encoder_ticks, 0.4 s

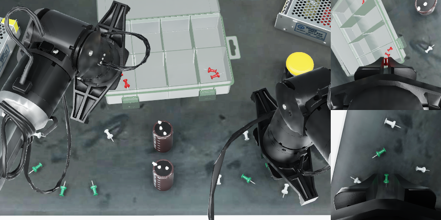R joints 22 112 -88 0 67 90, 375 -159 15, 9 4 -99, 93 34 10, 25. L joints -26 127 -124 0 67 -92, 489 66 83, 41 -17 -89, -82 36 -45, 7. Camera 0 1 853, 48 -1 -88, -1 -100 0
2293,3320,1049,2049,2814,3074,25,1756,3497,634,2049,2815,999,7

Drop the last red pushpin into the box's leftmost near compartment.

2292,3333,1042,2051,2815,3073,0,1761,3570,562,2050,2813,1001,18
